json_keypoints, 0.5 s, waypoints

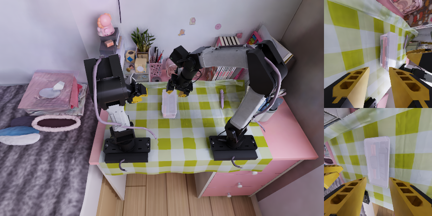R 226 12 109, 13 32 -94, -8 -94 -33, 44. L 223 167 92, 21 -70 -68, -4 -70 71, 39. Camera -382 90 743, 63 -2 -77, -3 -100 0
{"right": {"points": [210.0, -26.9, 221.6, 228.1, 42.1, 119.8, 223.1, -18.4, 98.3]}, "left": {"points": [198.0, 250.8, 174.1, 221.6, 145.9, 113.2, 223.7, 187.5, 71.1]}}

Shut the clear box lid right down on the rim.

{"right": {"points": [207.9, -70.8, 250.7, 227.2, 1.9, 151.7, 224.1, -59.0, 127.9]}, "left": {"points": [197.9, 251.0, 174.0, 221.6, 146.2, 112.6, 223.3, 188.6, 70.2]}}
